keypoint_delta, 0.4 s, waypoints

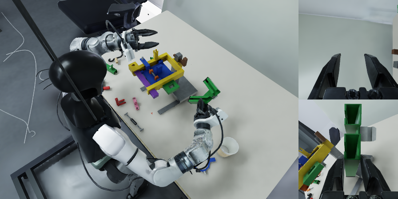R 212 627 373, 18 7 98, 75 63 -18, 22. L 21 435 512, 98 -17 -7, 16 98 -9, 39. Camera 824, 0 85 52, 100 0 0

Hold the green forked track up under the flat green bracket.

R465440541496466493472423505 L505499499502486506491479501
